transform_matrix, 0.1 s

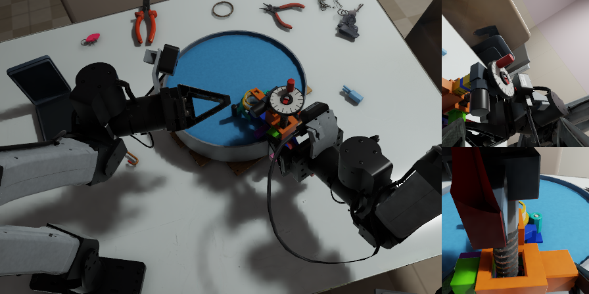R 293 -29 97, 72 66 -21, 67 -74 0, 77. L 266 86 208, 31 -95 -5, -49 -20 85, 66. Camera -88 -1 737, 46 12 -88, 13 -99 -7
right matrix: 0.151 0.675 0.723 0.293 0.142 -0.738 0.659 -0.029 0.978 0.004 -0.207 0.097; gripper: 0.077
left matrix: 0.811 -0.494 0.312 0.266 0.241 -0.204 -0.949 0.086 0.533 0.845 -0.046 0.208; gripper: 0.066

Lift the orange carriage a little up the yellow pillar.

right matrix: 0.122 0.681 0.722 0.292 0.121 -0.732 0.670 -0.029 0.985 0.005 -0.172 0.106; gripper: 0.073
left gripper: 0.065
